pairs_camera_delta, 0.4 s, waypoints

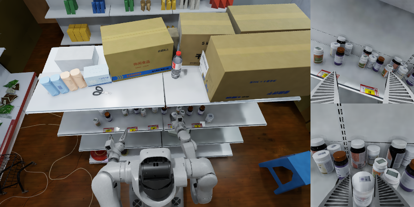R 161 96 1397, -11 -45 89, 99 -12 7, 55. L -269 215 1220, -5 -58 82, 93 -32 -17, 119. Camera 1304, -1 -55 -84

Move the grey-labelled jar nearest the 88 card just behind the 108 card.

R: position x=+0 y=-13 z=-23 grip=-7
